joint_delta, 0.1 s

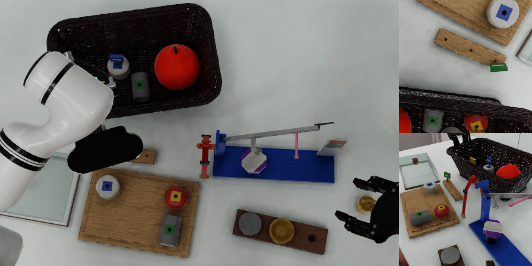R joints 75 92 -93 112 110 107 168, 249 -188 172, 39 66 -64, 86 -52 0, 51. L joints -43 -107 -82 -86 -23 98 -51, 424 221 138, 32 10 -94, -30 96 0, 35. Camera 93 41 1025, 29 0 -96, 1 -100 0

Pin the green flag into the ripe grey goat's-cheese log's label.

R500500500500500500500501 L550486521409518549464501
